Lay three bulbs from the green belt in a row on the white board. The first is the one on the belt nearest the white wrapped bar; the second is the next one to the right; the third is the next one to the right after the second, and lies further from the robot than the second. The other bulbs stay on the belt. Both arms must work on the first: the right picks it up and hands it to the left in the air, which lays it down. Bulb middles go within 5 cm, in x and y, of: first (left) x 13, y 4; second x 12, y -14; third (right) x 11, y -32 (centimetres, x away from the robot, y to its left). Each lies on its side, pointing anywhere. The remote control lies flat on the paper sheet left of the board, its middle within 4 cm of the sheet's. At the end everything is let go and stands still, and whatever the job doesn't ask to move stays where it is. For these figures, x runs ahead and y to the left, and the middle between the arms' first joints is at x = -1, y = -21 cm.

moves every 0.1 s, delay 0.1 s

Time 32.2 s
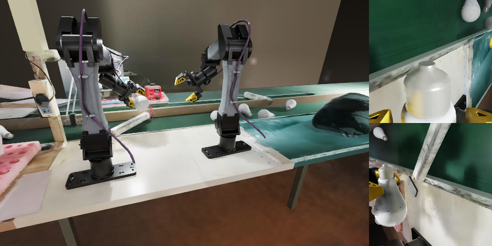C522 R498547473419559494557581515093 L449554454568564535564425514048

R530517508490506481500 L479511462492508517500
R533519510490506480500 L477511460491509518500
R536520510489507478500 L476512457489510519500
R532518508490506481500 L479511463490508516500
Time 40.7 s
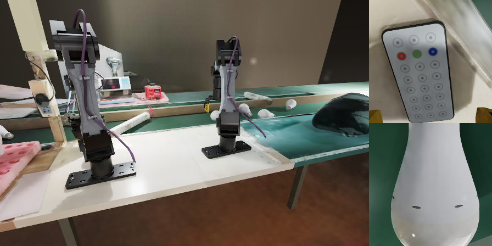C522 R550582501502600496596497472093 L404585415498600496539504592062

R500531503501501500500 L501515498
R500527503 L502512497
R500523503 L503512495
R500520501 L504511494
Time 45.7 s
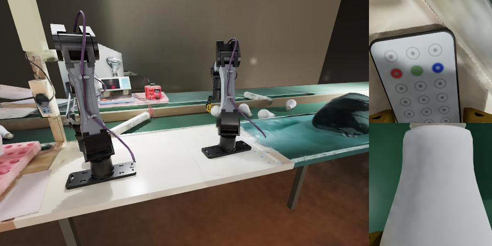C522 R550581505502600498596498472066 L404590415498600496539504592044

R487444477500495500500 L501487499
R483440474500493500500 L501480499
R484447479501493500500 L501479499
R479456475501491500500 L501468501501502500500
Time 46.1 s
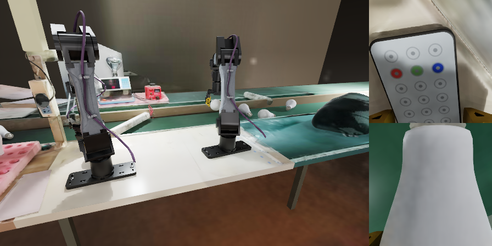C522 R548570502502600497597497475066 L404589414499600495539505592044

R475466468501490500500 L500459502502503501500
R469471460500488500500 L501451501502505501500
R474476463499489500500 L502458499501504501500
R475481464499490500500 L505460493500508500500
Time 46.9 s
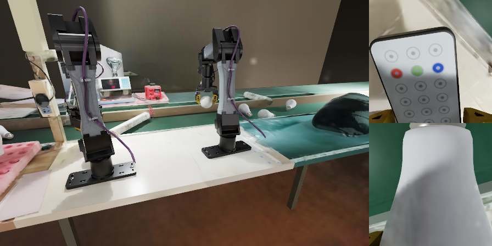C522 R531563485503600495600497497066 L404571415498600497549504587044

R476489474504492501500 L509470474499513500500
R474491472503491501500 L509471471500514500500
R475490476504492501500 L508473473500513500500
R485489485505496502500 L507480481499510500500
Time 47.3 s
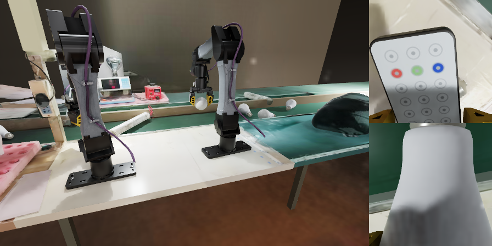C522 R523563476504600495600497508066 L405564409497600497557504582044

R488489488505498502500 L508485482499509499500
R489490489505498502500 L507487484500508500500
R487490488505498502500 L507487483500507500500
R489490489504498502500 L508489483500507500500
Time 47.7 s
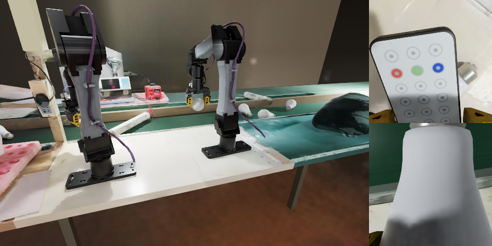C522 R519563473504600496599497513066 L405562405498600496563504578044

R491490491504499502500 L508492484499506499500
R492490492504499502500 L508494484499505499500
R492491491504499502500 L508494485499505499500
R495490493504499502500 L506493489500504500500
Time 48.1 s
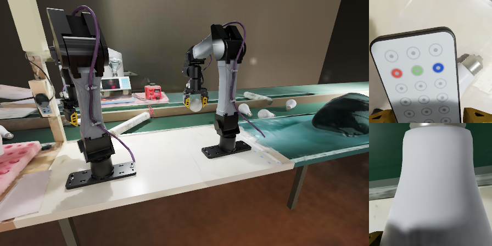C522 R516564470504600496599496516066 L406561402498600497566504575044

R498489496504500502500 L504493494500503501500
R499488498504500502500 L504493496
R499489498504501502500 L504494496
R499489498504501502500 L504494496
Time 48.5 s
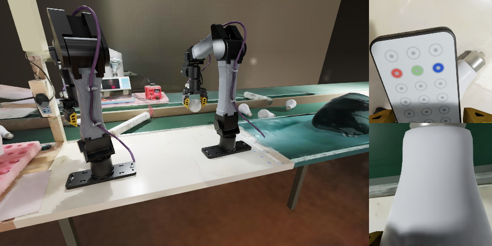C522 R516564469504600496599496516066 L406561402498600497567504574044

R499489498504501502500 L504494496
R499489498504500502500 L504494496
R499489498504500502500 L504494496
R500490498503500502500 L503494496
R499493498 L502495496
R499494498 L501496498
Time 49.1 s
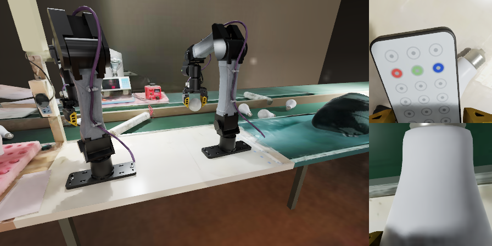C522 R516562469503600498599497516066 L407560401497600497567504574044

R499493498 L501497499
R499494498 L500497500
R499494498 L500497501
R499494498 L500497501
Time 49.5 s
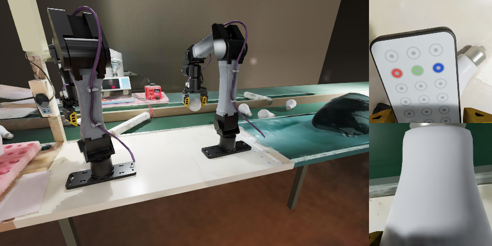C522 R516562469503600498599497516066 L407560400498600496567504574044

R499493498 L500497501
R499493498 L500497501
R500494498 L500497501
R500495498 L500497501
R499495498 L500498501
R499495498 L499498501
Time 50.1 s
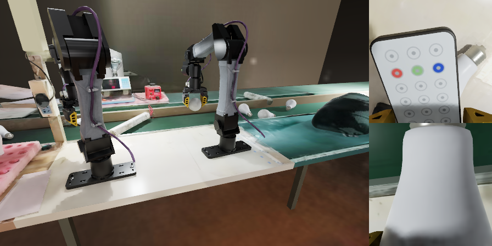C522 R516562469503600498599497516066 L407560400498600496567504574044

R499495498 L499498501
R499495498 L499498501
R499495498 L499498501
R500496498 L499498502
R500497498 L499498502
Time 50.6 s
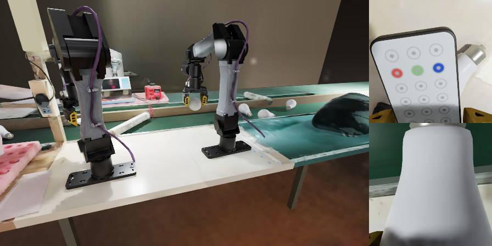C522 R516561469503600499599497516066 L407560400498600496568504574044

R500499498 L499498502
R500500498 L499498502
L499498502
L499498501
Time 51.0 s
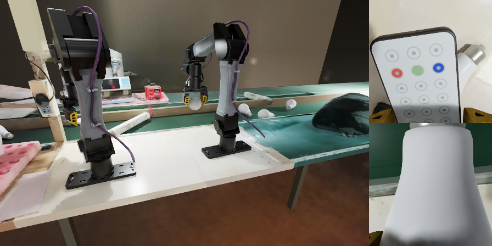C522 R516561469502600500599498516066 L407559400498600496568504573044

L499499501
hold
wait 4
R492500488499498499500 L496497490501501500500
R483501477499496499500 L492495480501503500500
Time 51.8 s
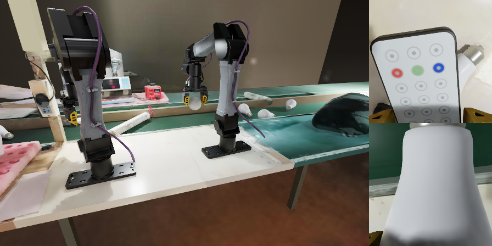C522 R515561469502600500599498516066 L407559400497600497568504573044

R477501466499495499500 L488493469500504500500
R476501463499495500500 L487494464499506499500
R477501464499497500500 L488495463499508498500
R484502474499499499500 L492497472499508498500
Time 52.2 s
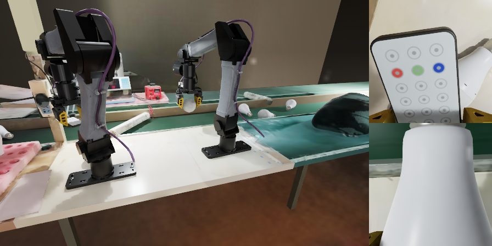C522 R507561459502600500597498525066 L403557392496600498568504573044

R484503474499499499500 L490497473499509498500
R482503471499499499500 L487496471499510499500
R477503465499497499500 L483496466500509499500
R482501473 L487497473500509499500
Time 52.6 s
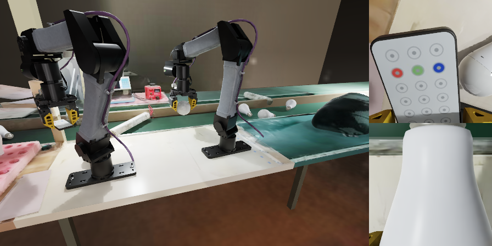C522 R500561450502600500595498531066 L398555382496600498571504570044

R483502475499499499500 L487499475500510499500
R482502473499499499500 L484500474499511498500
R477502468499497499500 L480500469499509498500
R482503474 L483502476499509497500
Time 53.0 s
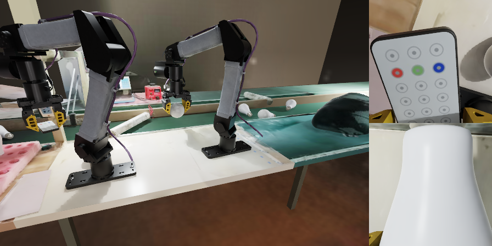C522 R492561440502600501593498536066 L394553373495600498575505566044

R481503476499499499500 L485502480499509498500
R478503475499499499500 L485502483500508499500
R472504470500497499500 L482501481500506500500
R474503477 L484502485500504500500
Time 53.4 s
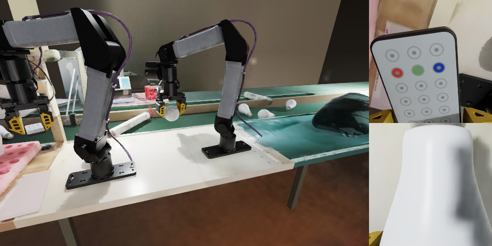C522 R487561430502600501591497542066 L389553367496600498579505561044

R472504478500499500500 L489504491500503499500
R470505477500499500500 L494505496
R465507472500497500500 L497506497
R469507478 L497506497
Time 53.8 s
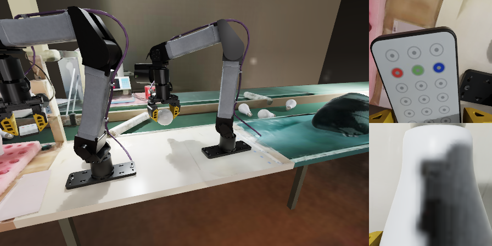C522 R481562420504600501588496547066 L388552365496600498581504558044

R470514481500500502500 L497506497
R470521481500501503500 L497506497
R466528476500499503500 L497506497
R470524482 L498505497
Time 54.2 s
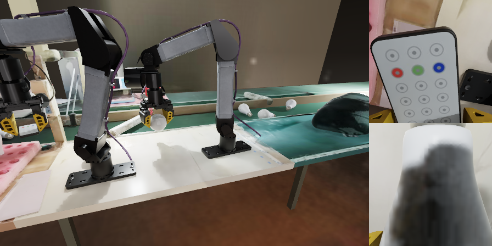C522 R475565412505600501586495550066 L387552365496600498581505558044

R475532488 L498505498
R479538493500502502500 L500505499
R483543494 L500505500
R487544495 L501505500
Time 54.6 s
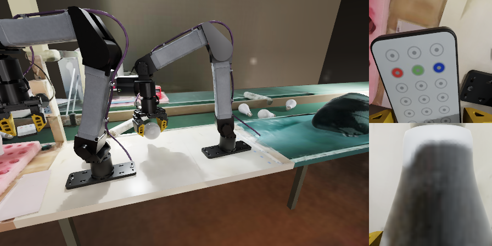C522 R470573408504600501586496551066 L387552364495600498581505559044

R488540498 L501505500
R488528500 L501505500
R489520500 L501505500
R491514500 L501505500
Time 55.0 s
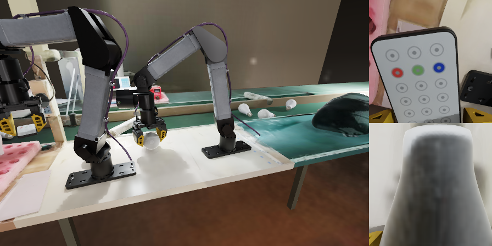C522 R469581407504600501586496551066 L387552364495600498581505559044

R494512500 L501504500
R496512500500501500524 L500503500
R497512500500501499524
R497512500500500499514
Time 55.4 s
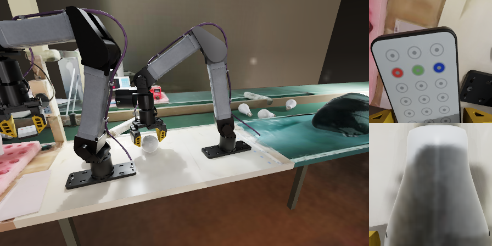C522 R468582407502600501586498550082 L387553364496600498581504559044

R497512500
R497512500
R498512500
R498497500
R499481500
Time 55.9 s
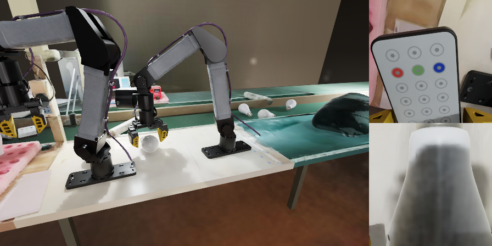C522 R467582407502600501587498550089 L387554364497600498581504559044

R504468505
R510457509
R517452514
R517462512
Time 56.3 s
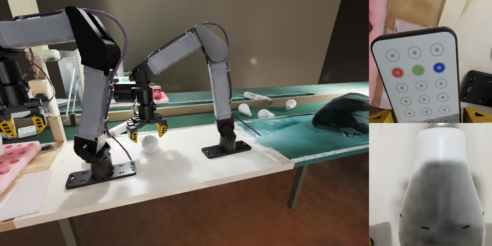C522 R467575407502600501586498550089 L387554364497600498581504559044

R523470518501500498500
R530478523502499497500
R537478529503500497500
R532485524503499497500
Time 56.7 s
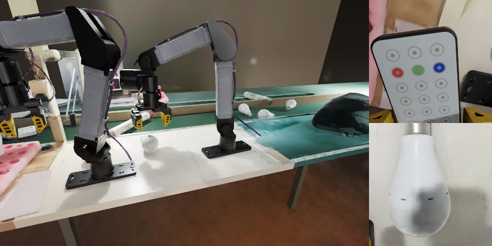C522 R472566412500600501587500549089 L387554364497600498581504559044

R535492525504498495500
R537498527506498495500
R543499534507499495500
R534497527507499496500
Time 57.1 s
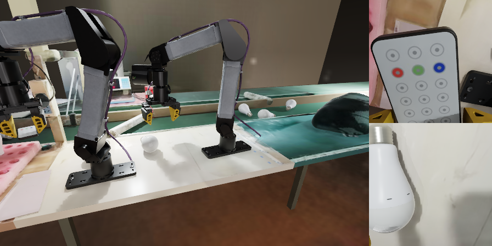C522 R481563419500600503588498547089 L387554364497600498581504559044

R532497527507498497500
R534500529507498497500
R540501533508499496500
R531499528507499498500
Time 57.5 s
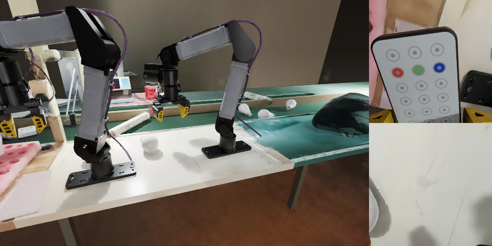C522 R490563427501600508589496545089 L387554364497600498581504559044

R529498527508497498500
R532500529507497497500
R537501534508498497500
R527500527507498498500
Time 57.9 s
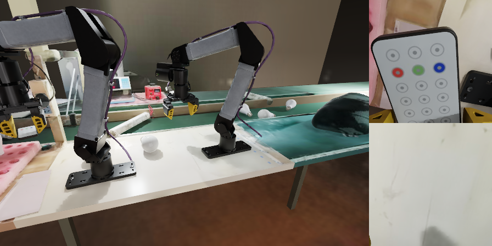C522 R500563435502599512590493543089 L387554364497600498581504559044

R526500527508496498500
R527500529508496499500
R532500535509498499500
R523498529509497500500
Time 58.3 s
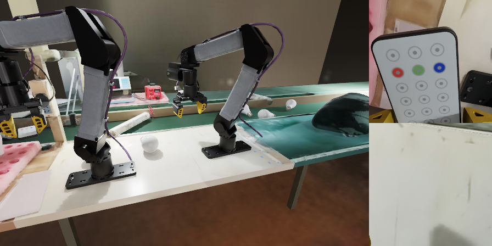C522 R510563442503599515591490540089 L387554364497600498581504559044

R521499530509496500500
R524500533510496499500
R530500538510497499500
R522498531509496500500
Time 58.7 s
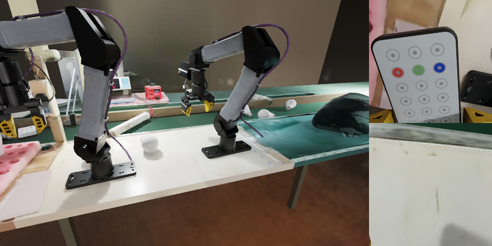C522 R519564449504598520592489538089 L387554364497600498581504559044

R521498531510495500500
R523498533510495500500
R529498538510496500500
R520497532509496501500
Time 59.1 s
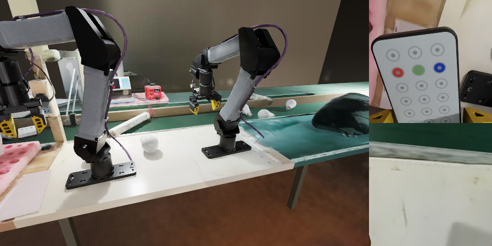C522 R529564457506597525592486535089 L387554364497600498581504559044

R518498532509494501500
R520500534509494501500
R526500539509496501500
R519501533508496501500
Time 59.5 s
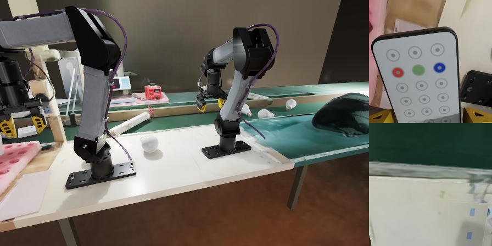C522 R538563464506595531593483533089 L387554364497600498581504559044

R518501534508495501500
R521499537510495502500
R528499542510497502500
R521497537510496501500
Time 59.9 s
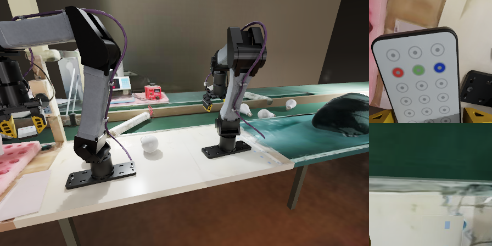C522 R546565471506594533593482532089 L387554364497600498581504559044

R520494540511495501500
R523491544513495501500
R531490549514497501500
R524488544513497500500
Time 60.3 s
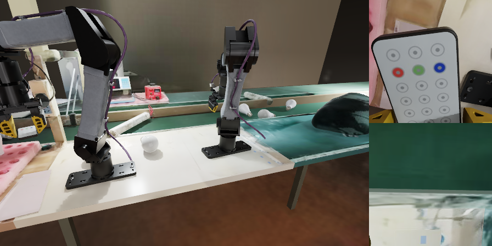C522 R554568477506593535594483531089 L387554364497600498581504559044

R523486545514496500500
R526486547514496499500
R534488550515498500500
R528489543513498499500
